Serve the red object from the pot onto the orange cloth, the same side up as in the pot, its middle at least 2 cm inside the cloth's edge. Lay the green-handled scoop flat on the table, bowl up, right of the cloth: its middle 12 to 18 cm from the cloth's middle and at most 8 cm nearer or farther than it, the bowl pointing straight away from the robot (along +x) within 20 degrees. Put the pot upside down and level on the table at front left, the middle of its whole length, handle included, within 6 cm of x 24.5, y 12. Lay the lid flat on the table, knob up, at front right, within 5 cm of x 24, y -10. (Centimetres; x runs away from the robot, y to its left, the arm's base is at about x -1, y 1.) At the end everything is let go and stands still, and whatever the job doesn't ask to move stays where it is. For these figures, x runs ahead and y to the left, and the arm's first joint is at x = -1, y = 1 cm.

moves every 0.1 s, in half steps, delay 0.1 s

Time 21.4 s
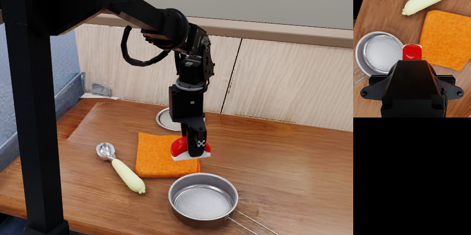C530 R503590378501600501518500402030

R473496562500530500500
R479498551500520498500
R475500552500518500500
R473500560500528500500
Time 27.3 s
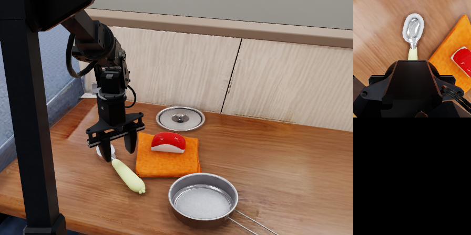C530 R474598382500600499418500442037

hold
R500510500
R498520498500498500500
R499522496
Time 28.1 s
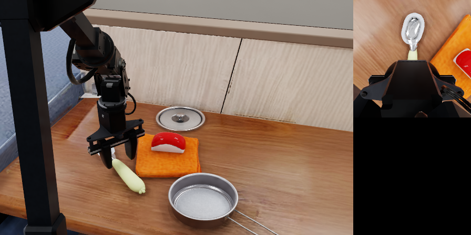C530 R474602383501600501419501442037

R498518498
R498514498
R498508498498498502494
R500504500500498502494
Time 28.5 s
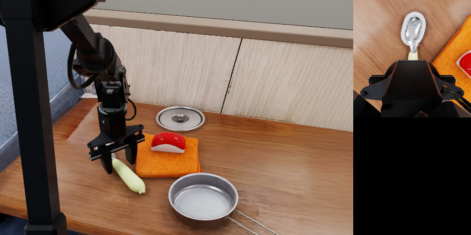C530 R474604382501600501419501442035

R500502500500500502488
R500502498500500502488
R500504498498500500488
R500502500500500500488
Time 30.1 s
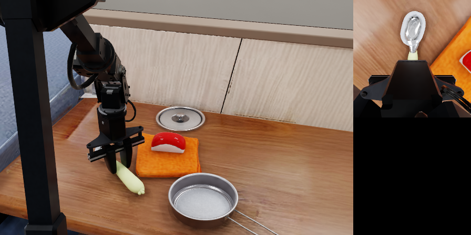C530 R473601380500600496419498442019

R540416515508518499500
R564446517506528499500
R563472511502528498500
R565484509502530498500
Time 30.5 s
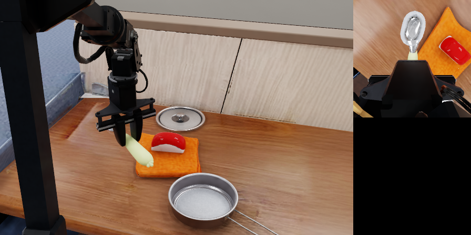C530 R482589383500600500413500450019

R572490507502534500500
R562492507502530500500
R564496505500532500500
R570496508500534500500
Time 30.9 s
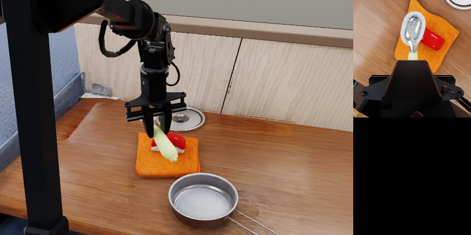C530 R494588385500600501405500468019

R560496506500528500500
R564496505500530500500
R572496507498534500500
R562496507500528498500
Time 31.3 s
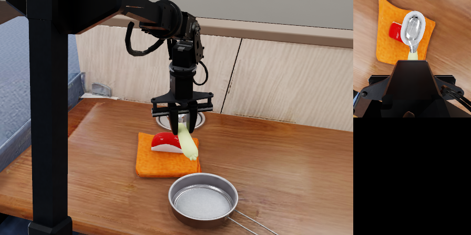C530 R504588387500600501401500484019

R564496505500530498500
R572494507500534500500
R562496505500528498500
R567500502498530498500
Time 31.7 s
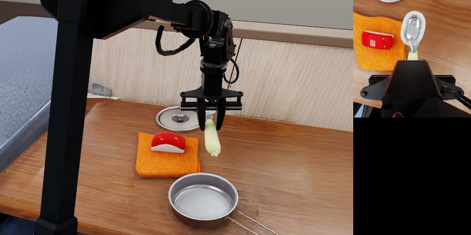C530 R517588389500600501400500504019

R570498504498532500500
R560498505500526500500
R553522499500524498500
R546536502500524498500
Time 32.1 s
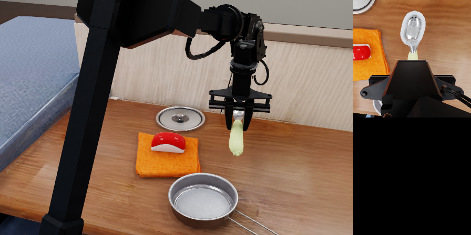C530 R526590390500600501402499518019

R534530502498516500500
R523530498498510500500
R514528498500506498500
R510528500500506498500
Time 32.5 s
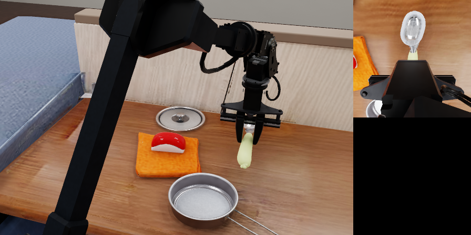C530 R531597391499600500403499524019

R507520497
R505516497
R505514497
R505514495
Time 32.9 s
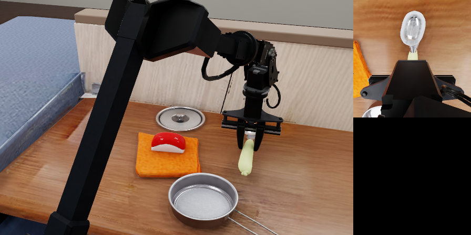C530 R531600391499600500403499524019

R503516494
R505514497
R503514496
R503510496
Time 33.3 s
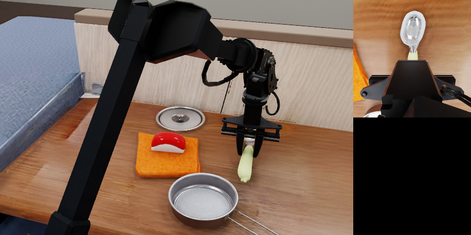C530 R531604391499600500403499524019

R505504497500504498519
R505500497500504498519
R505500497500504498513
R503498496
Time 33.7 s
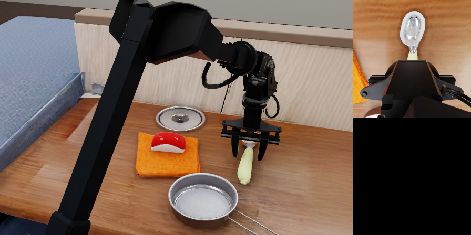C530 R531604391500600501403500524037

R502498498
R505496497
R502496498
R502496498
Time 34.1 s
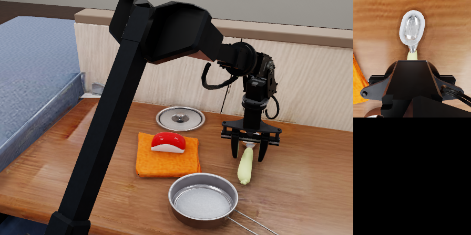C530 R531605391500600500403500525037

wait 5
R500480500
R500462500
R500434488500492500507
R500408480500484500507
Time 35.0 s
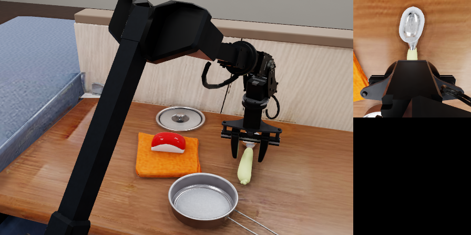C530 R530599388498600498403499524042

R502430464504472499500
R501468449505464497500
R494490440502462500500
R494494440500462500500
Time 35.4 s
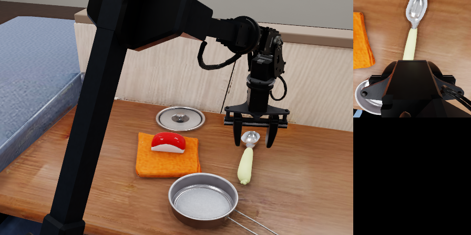C530 R530593379499600498400499502044

R496492442502462500500
R496494442502462500500
R496496442502464500500
R494494442504464501500
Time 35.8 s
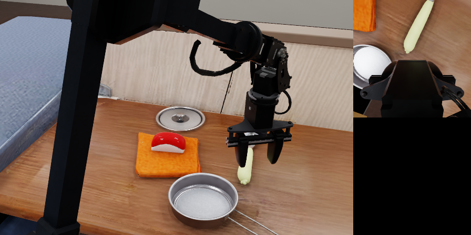C530 R530593367500600497403499475044

R494494442502464500500
R494494442502464500500
R496498444504462501500
R497500449504466501500
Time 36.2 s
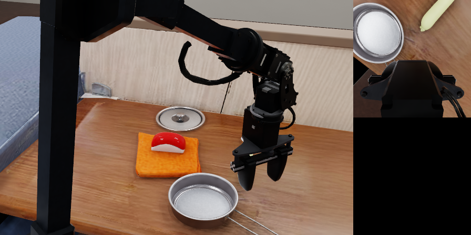C530 R529593355500600497414498448044

R498498467504480501500
R496504477504484501500
R495508481504480499500
R496510479502482500500
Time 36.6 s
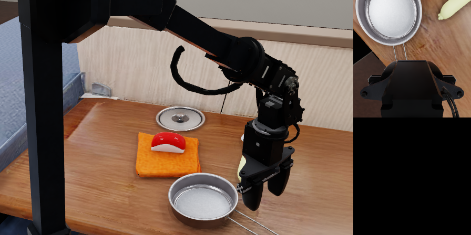C530 R528594349500600497423498436044

R497506481502486500500
R499502492504490501500
R499502494504492501500
R497504493502490500500
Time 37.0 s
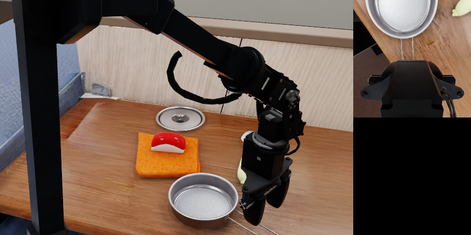C530 R528596346500600497428498430044

R497506491502490500500
R499506494504490501500
R499506492502490500500
R498502498502494500500
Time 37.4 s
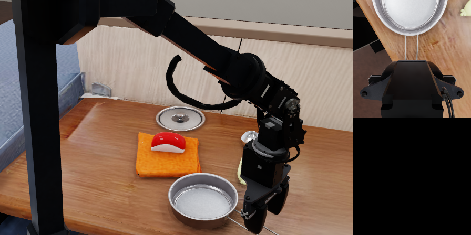C530 R528598343499600497433497426044

hold
hold
R499498504
R499498504
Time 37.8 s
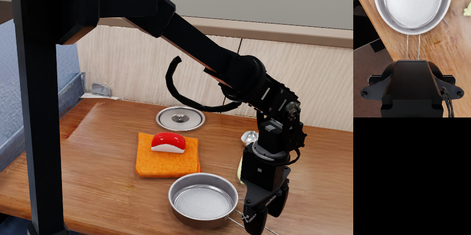C530 R528598343499600497434497425044

R500498502
hold
hold
hold
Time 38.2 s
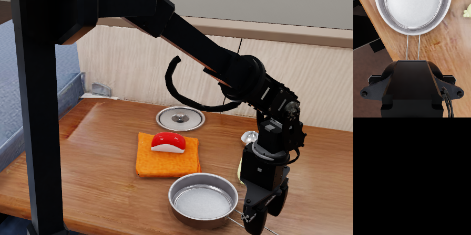C530 R528598343500600498434498425044

R500510500
R498518502
R498520500
R498518500
R498518500
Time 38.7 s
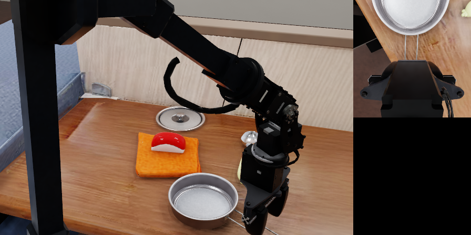C530 R528599344502600500434501425044

R498520500
R498520500
R498520500
R496516499500500502494
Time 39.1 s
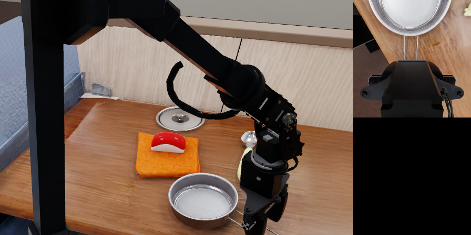C530 R528602344502600500434501425044

R496510499500500502494
R498506500498500502488
R498504500498500502488
R498506500498500502488
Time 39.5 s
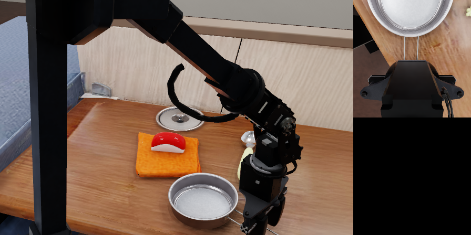C530 R528602344502600500434501425027

R498506500498498502488
R500504500500500502488
R500502500500500500488
R498502500500500500494
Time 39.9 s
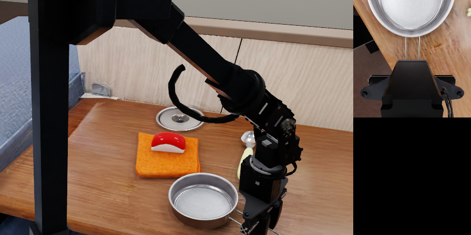C530 R528603344501600500434501425022

R500502500500500500494
R500500500500500500494
R500500500500500500504
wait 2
R496482501497504504490
R493464503497508506490
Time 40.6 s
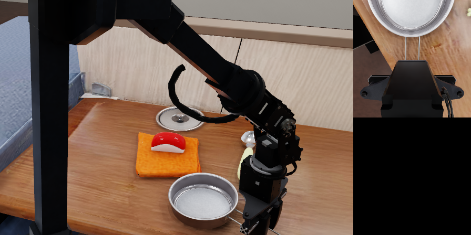C530 R528603344501600499434500425022

R489450504494518511490
R490442508493528515490
R490438512493530515490
R485442516493532515490
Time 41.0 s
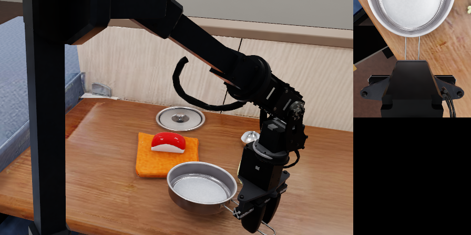C530 R524595343486599492423484439022

R481446515491532517490
R478448519489530516490
R476450518489530516490
R475454518489530518490
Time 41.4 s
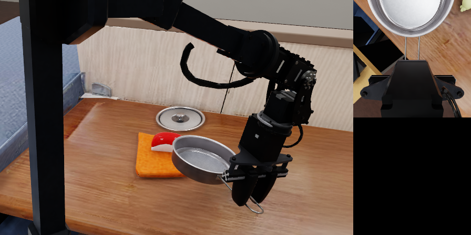C530 R520586345471595488414469461022

R472458519489528518490
R472462519487528518490
R468464519486528520490
R468466521486526520490
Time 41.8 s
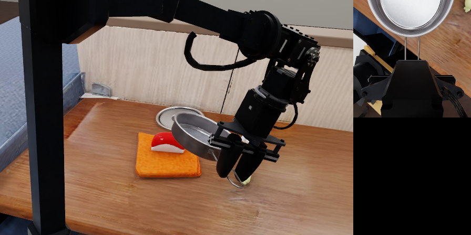C530 R513578348454588487413453487022

R466470520484526522490
R464472520482526521490
R462472520482524521490
R462474520482524521490
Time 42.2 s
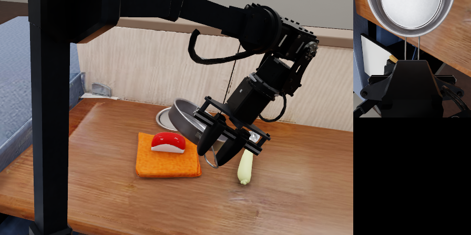C530 R507574351440579487420441508022

R460478521482522521490
R460478521482522521490
R458478521480522523490
R458478519480522523490
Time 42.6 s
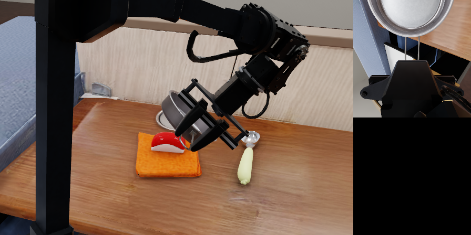C530 R499570355427567489433432530022

R456482519480520523490
R452484518477520524490
R453486516475518524490
R453486516477518524490
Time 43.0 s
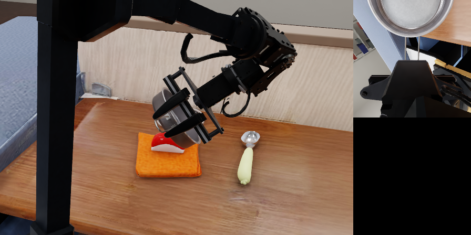C530 R491568359416554493451429551022

R452486518477518526490
R450488518475518526490
R451490516473516526490
R451490516475514524490
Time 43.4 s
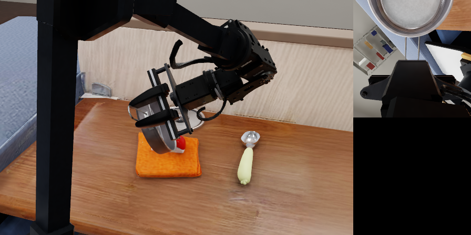C530 R481566363406535499475434571022

R450492518475516524490
R450492518475516524490
R450494518473514526490
R450494518473512526490
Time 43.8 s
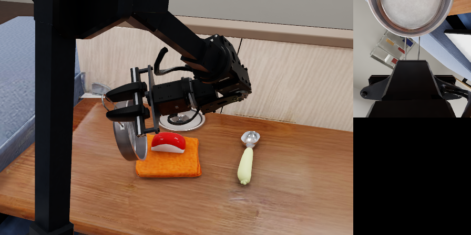C530 R472565366402519505493443582022

R450496518473512526490
R450496518473512526490
R451496516473510526490
R449498515473510526490
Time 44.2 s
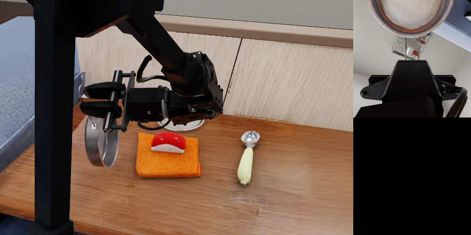C530 R462564371401501514513462592022

R449498515471510525490
R453498512473506524490
R469498505483502515490
R473498505485502514490
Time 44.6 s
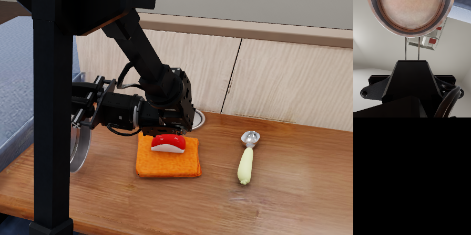C530 R455564373402491519521478595022

R474498508485504516490
R475498506485502514490
R477498504488500510490
R485498503493500507490
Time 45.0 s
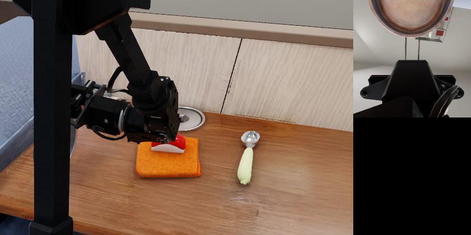C530 R451564374404484524526488596022

R485498503493502507490
R485496503490502508490
R481496503490500510490
R483496503490502510490
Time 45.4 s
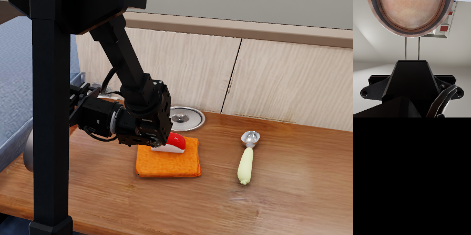C530 R449564376406480527528496596022

R490498500493500507490
R494498499
R498498500
R498496500
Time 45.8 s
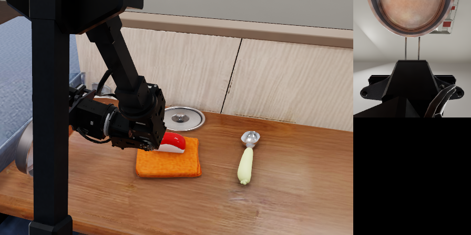C530 R448565376406479528529498596022

R498496500
R498496500
R498496500
hold
hold
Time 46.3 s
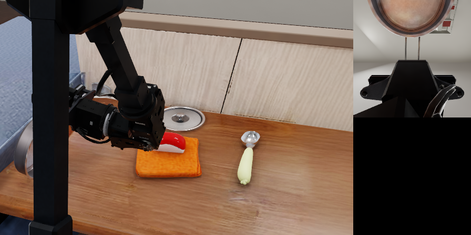C530 R448565376406479527528499596022

hold
R515510495501500496506
R530520491499500492500
R551532487498500487500
R566540485497504485500
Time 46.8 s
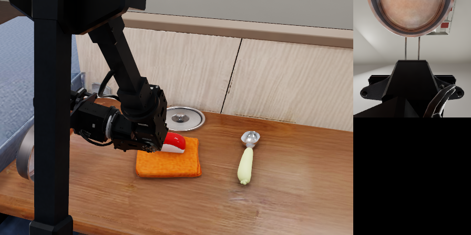C530 R452568373405484526526501597022

R566538485497506485500
R566546485497504483500
R566556483495502481500
R564560483494502479500
